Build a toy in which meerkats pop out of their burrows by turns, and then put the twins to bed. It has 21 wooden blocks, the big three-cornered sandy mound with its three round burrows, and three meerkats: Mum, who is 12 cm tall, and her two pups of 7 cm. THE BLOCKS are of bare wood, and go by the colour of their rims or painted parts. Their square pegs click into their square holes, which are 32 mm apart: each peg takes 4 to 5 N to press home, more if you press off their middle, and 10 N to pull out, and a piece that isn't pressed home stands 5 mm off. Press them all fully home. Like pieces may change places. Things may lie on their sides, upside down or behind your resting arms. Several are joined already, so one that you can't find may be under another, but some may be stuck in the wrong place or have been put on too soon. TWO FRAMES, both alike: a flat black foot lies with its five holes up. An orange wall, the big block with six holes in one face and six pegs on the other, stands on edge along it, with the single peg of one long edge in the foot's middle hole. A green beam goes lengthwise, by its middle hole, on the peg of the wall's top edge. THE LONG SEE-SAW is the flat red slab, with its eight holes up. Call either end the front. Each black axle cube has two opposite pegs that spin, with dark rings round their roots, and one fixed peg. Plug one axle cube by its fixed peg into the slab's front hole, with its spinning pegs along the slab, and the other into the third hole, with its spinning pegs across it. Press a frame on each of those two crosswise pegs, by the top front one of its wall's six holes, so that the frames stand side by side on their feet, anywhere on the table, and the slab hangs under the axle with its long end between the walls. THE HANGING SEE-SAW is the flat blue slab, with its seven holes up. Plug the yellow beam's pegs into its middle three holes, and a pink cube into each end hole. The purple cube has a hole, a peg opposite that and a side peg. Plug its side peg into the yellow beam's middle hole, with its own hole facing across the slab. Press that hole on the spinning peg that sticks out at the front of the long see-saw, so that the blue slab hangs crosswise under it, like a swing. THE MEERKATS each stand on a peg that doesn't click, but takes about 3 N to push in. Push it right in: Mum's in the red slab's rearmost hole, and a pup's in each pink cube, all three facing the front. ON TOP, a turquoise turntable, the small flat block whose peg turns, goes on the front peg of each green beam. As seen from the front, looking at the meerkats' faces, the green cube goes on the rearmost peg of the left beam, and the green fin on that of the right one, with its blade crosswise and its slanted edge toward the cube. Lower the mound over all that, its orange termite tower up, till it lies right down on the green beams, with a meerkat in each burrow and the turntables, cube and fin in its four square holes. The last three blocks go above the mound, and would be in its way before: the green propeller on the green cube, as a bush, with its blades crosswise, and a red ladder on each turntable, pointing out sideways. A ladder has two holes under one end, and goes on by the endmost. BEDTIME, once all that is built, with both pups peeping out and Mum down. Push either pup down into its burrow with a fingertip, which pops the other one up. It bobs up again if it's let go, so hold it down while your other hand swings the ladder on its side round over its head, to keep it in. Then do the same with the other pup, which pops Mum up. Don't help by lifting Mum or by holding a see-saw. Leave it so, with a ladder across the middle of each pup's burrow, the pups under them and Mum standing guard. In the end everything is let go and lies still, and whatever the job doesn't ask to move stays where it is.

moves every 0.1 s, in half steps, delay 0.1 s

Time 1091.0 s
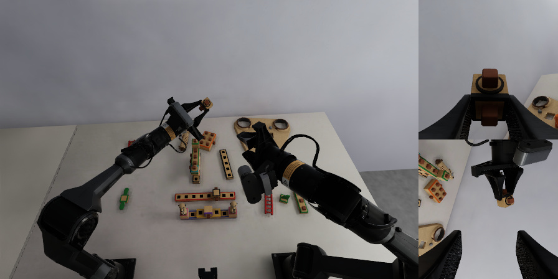C553 R522610331450543575472410533050 L495626383573498569561547436031

R450530508475482497500 L490492424523516512490
R450528508476480500500 L490494424523516512490
R448520514477480505500 L491496420525516513490
R447510519479478509500 L489498416523516512490
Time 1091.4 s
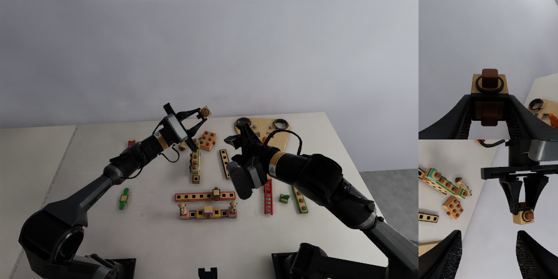C553 R514617333445556562465417544050 L494623369580493560551560438031

R448504521479478512500 L489502416523516512490
R458494521485482514500 L490506421522516511490
R466490520489486515500 L490508431520514510490
R476488517493490513500 L490510441517512507490
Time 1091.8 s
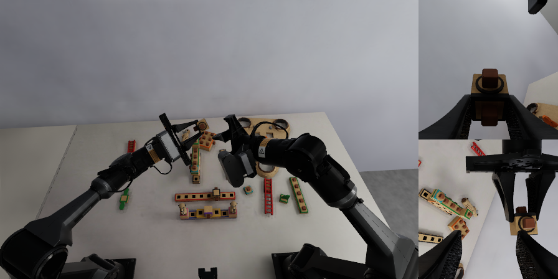C553 R507619337437560550464421549050 L492622355585491551542570443031

R479488515495492511500 L493508451514510508490
R485490511497494508500 L496508465511508505490
R490492507498496506500 L495508472506506505490
R492494504 L495510477505504504490
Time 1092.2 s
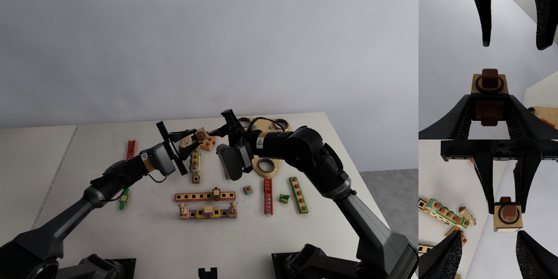C553 R505618339433558546466421550050 L492622347588489546537576446031

R493494503 L495512479505504504490
R495494504 L496512482505504504490
R495494504 L496510482505504504490
R495494504 L496510482505504504490
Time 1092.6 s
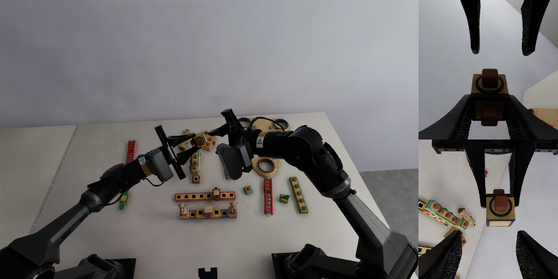C553 R505618339432558546466420550050 L491622344589489543535578448031

R493496503 L497510483
R494496501 L497510490
R494496501 L498508496
R494496501 L498508499
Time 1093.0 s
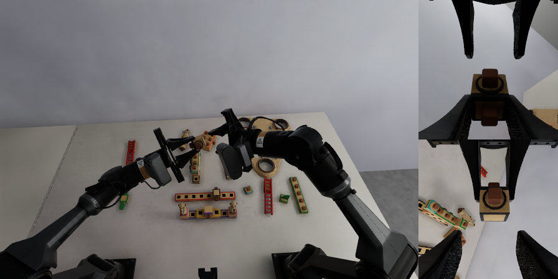C553 R505617339432557546466420550050 L490622341590489542534579449031

R496496502 L500508500
R494496501 L500508500
R496498502 L500508500
R496498502 L500508500
R496498502 L500508500
R496498502 L500508500
R496498502 L500508500
R496498502 L500508500
R499498502 L500506500
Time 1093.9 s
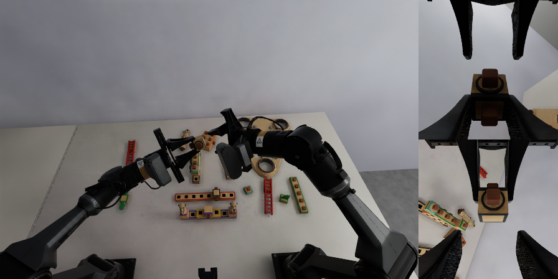C553 R504617339432557545466420550050 L490623341590489542534579449031

R499498502 L500506500
L500506500
L500506500
R491502506500498500500 L500506500
R483506510502496501500 L500506500
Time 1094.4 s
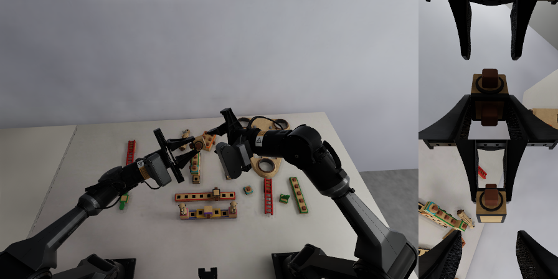C553 R504617339431557545467420550050 L490623341590489542533579449031

R477514515
R474518516
R476524512
R483520507
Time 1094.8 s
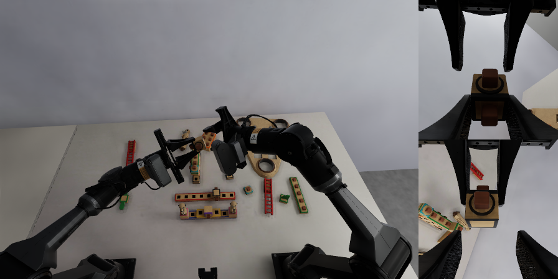C553 R501618342430556545467419549050 L491623341590489542533579449031

R485518504
R488516503
R487518505
R489518505
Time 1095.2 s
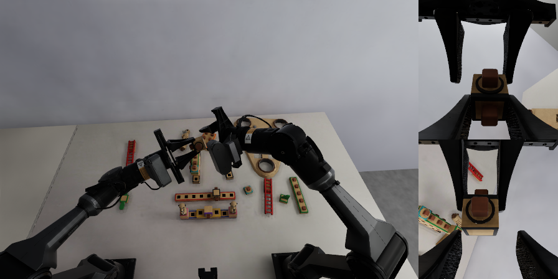C553 R498620344430555545467419549050 L491623341590489542533579449031

R488518503
R488518503
R490516503
R494514501
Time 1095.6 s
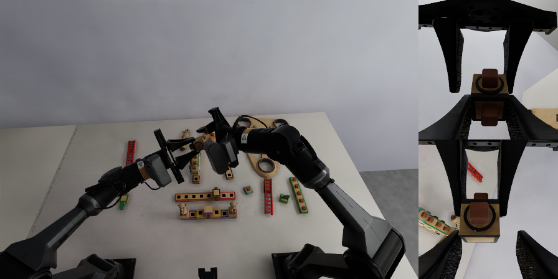C553 R496622345430555544467419549050 L490623341590489542533579449031

R498510499
R500510497
R501510498
R501510498
R501510498
R500508497
R501508498
R500506497
R500506497
R501506498
R501506498
R501506498
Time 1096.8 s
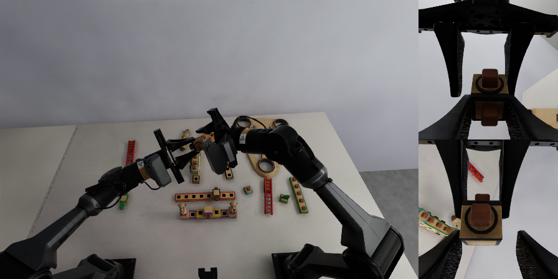C553 R496622345430556544467419549050 L490623341590489542533579449031

R500506497
R501506498
R501506498
R501504498
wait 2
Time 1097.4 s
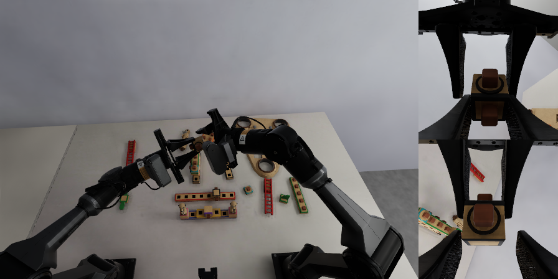C553 R496623345430556544467420549050 L490623341590489542533579449031

hold
R500502500500500500460
R500502500500500500460
R500500500500500500466
R500496500502500501471
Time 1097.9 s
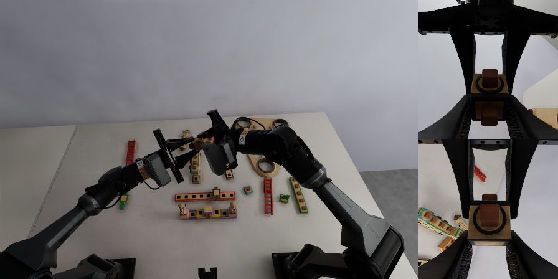C553 R496624345430557544466420550031 L490623341590489542534579449031

R500496500502500501471
R500496500502500501471
R500496500
R500496500
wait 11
L500500500500500500516
L500500500500500500516
L500500500500500500513
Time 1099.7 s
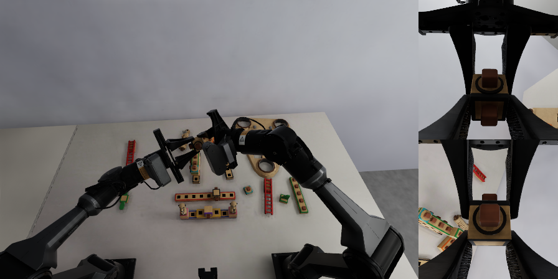C553 R496624345430557544466420549031 L490623341590489542533579449032

hold
R501502496
R501502496
R501502496
R502502497
R502502497
R501504498
R501504498
R501504498
R501504498
R502504497 L488500496
R500502497 L477502491
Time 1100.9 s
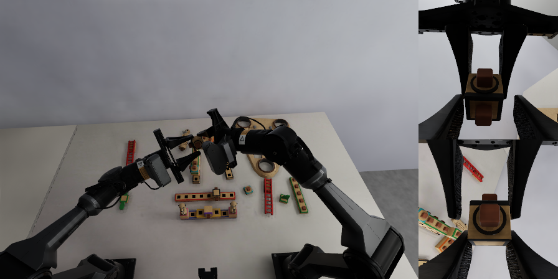C553 R496623345430555545467419549031 L490623341590489542533579449046

R500502497 L461504482
R501504498 L449498471
R502510501493504500490 L441476480504496498500
R500516503486508502490 L437456494504488498500
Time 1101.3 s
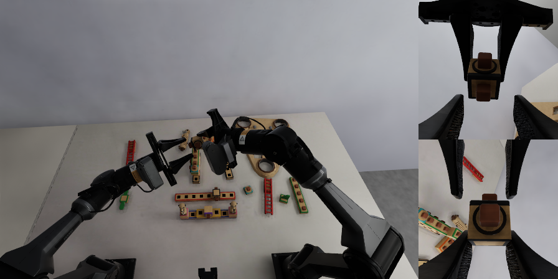C553 R496623345430555545467419549031 L484625340589490544534579448046

R500520503483508503490 L443448501502486497500
R501530506478510504490 L449436510502482497500
R501538508473512503490 L451426517504478495500
R502544511469516505490 L452420522504476495500
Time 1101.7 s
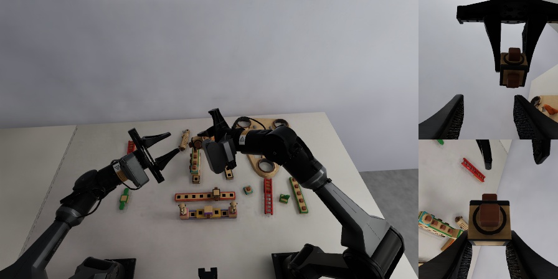C553 R496624345430556544472421555031 L474618341585489551539578452046

R501554516463520508490 L452422522505474494500
R501560516456524510490 L453424518505474494500
R503562517453526511490 L466446510504482495500
R503562517452528512490 L480468503504490498500
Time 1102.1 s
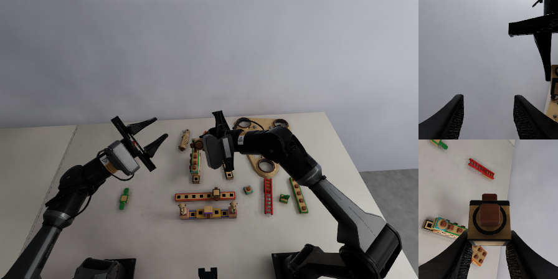C553 R497629347432560542481430568031 L468608345579486560546578457046

R504562515453528511490 L491482499
R505562513453528511490 L494486495
R506562512453528511490 L494486495
R506560512453528511490 L495486496
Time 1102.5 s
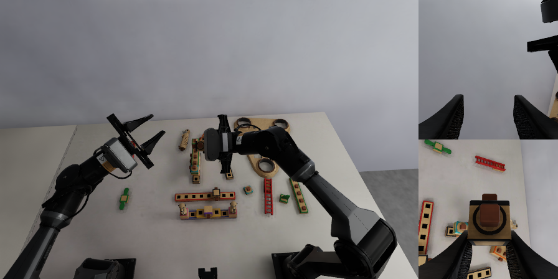C553 R498638349434565538499449586031 L466606346577486563548577459046

R507560510455530512490 L495486496
R507558510455530512490 L495486496
R509558509455530512490 L495486496
R509556509456530510490 L495486496
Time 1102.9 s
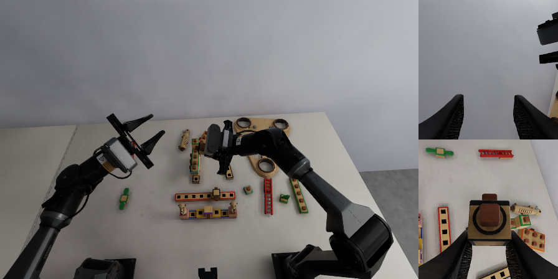C553 R499645350435568534517470594031 L466606346577486563548577459046

R509556509456532510490 L496486495
R510556507456532510490 L495486496
R511556505456532510490 L495486496
R511556505456532510490 L496484495
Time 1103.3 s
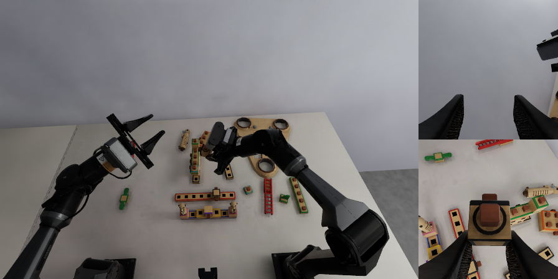C553 R500651351437571531533489594031 L466606346577486563548577459046

R512554504456532510490 L495486496
R512552504456532510490 L495486496
R512552501457532508490 L496486495
R511552498455532507490 L495486496
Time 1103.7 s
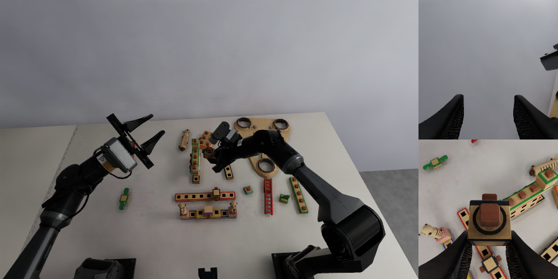C553 R502659352438574526552514584031 L466606346577486563548577459046

R512552497455532507490 L495486496
R514552498455532507490 L495486496
R513552495457532508490 L495486496
R513550495457532508490 L495486496
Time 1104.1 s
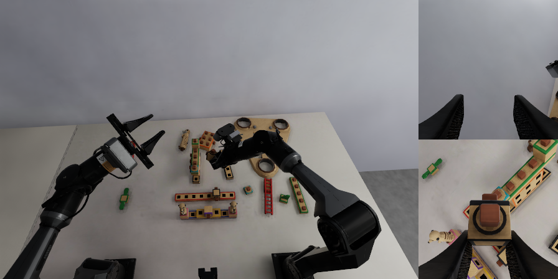C553 R504665352439576522565533569031 L466606346577486563548577459046

R512550494457532508490 L495486496
R513548495457532508490 L495486496
R513546492457534508490 L496486495
R514546491458532507490 L498490496
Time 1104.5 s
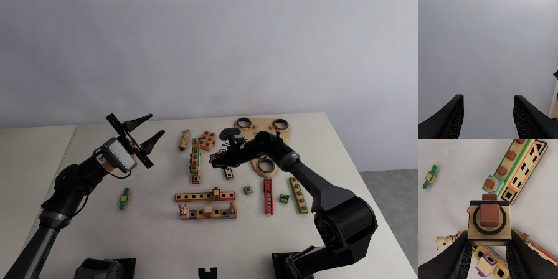C553 R506671352439577518574548547031 L466605345577485563548578460046

R509534491469522505490 L498496499
R507532493470520503490
R507530490472518505490
R507532490470520503490
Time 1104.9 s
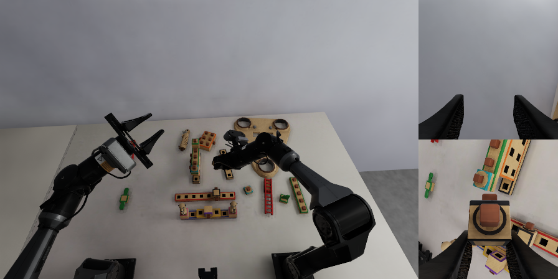C553 R507674352439577516578555530031 L466604345576484562548578461046

R505526489478514504490
R505524489478512504490
R507526490478514504490
R507528490475516504490
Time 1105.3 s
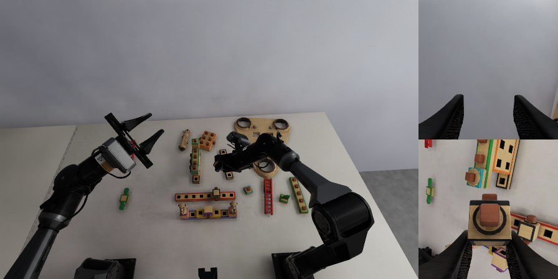C553 R508676352439578514579559517031 L466604345576484563548578461046

R507528490475516504490
R504522491482510502490
R501516491487504501490
R500512493490500500490
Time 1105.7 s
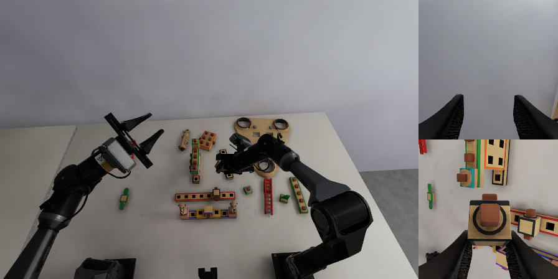C553 R509679351438578512579562504031 L466604345576484563548578461046

R500512493493500500490
R500512493493500500490
R501510496494500501490
R500510493493498500490
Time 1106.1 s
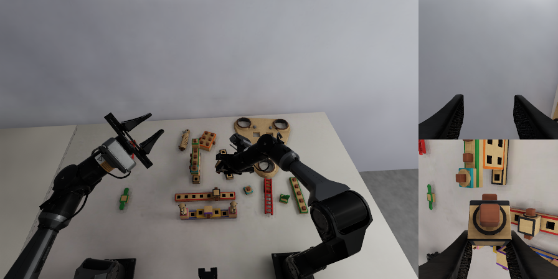C553 R509679351438578512579562502031 L466604345576484563548578461046

R500510493493498500490
R500510493493498500490
R501510496
R501510496
R501508496
R501508496
R501508496
R501508496
R501508496
R501508496
R501506496
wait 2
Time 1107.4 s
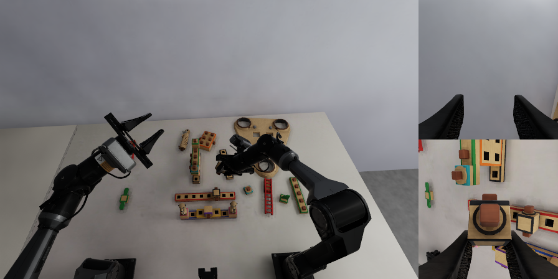C553 R509680351439578510579561501031 L466604345576484563548578461046

hold
R503510500488512503490
R507520497477522505490
R510528493467532505490
R511532488464534506490
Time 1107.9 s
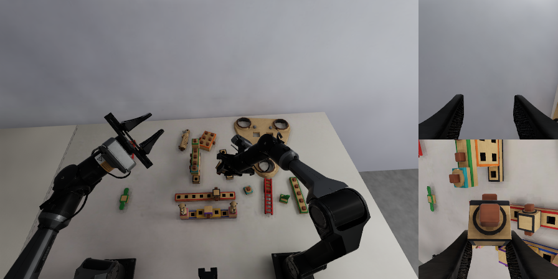C553 R510681351438578509577563492031 L466604345576484563548578461046

R512532487462534505490
R511532488462534505490
R511530488462534505490
R512530487462534505490
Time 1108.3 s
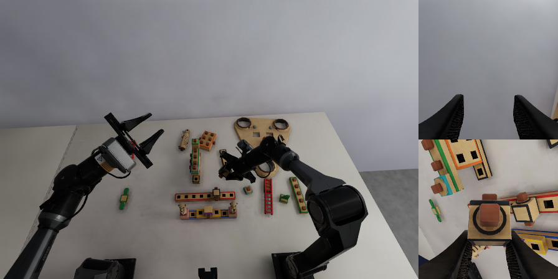C553 R512686350437577506571561465031 L466604345576484563548578461046

R512528487462534505490
R511528485460536504490
R509528484460536504490
R510528483459534505490
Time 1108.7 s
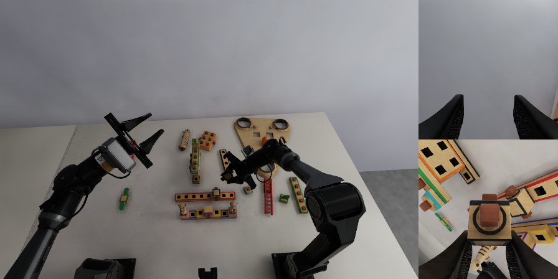C553 R513689350436577503560553440031 L466604345576484563548578461046

R512526484459534505490
R509526484460534504490
R507524483460534504490
R507524483460534504490
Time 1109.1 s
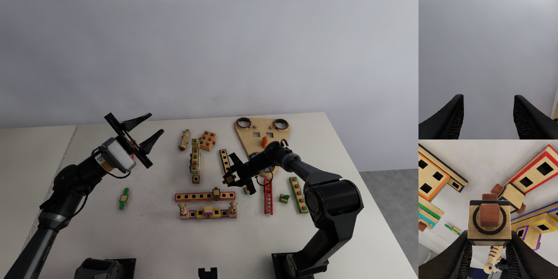C553 R515693349435576501547541422031 L466604345576484563548578461046

R509524484460534504490
R510522483459534505490
R508522481459534505490
R507520480459534505490
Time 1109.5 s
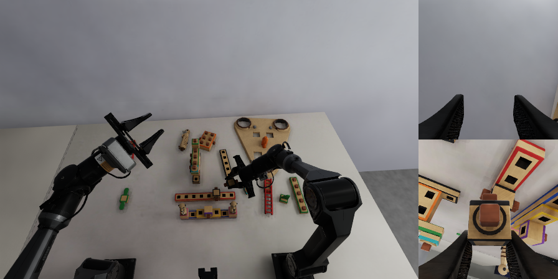C553 R516696348433574498528523407031 L466604345576484563548578461046

R506524482460534504490
R506526482460534504490
R503520485473522503490
R503520490483512503490
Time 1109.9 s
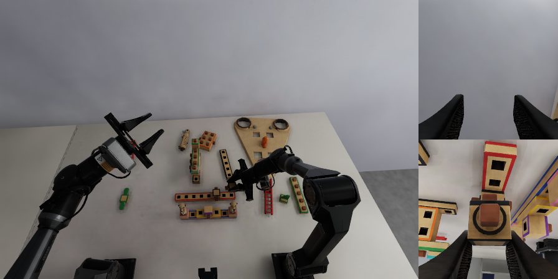C553 R518699346430572496510504401031 L466604345576484563548578461046

R502520494492506501490
R502522494493504500490
R502524494
R502524494
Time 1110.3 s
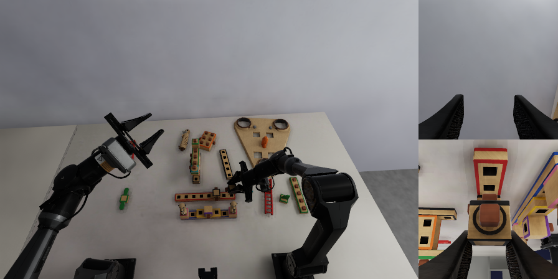C553 R518701346429571495506499400031 L466604345576484563548578461046

R502524494
R504518495
R502512497
R502508497
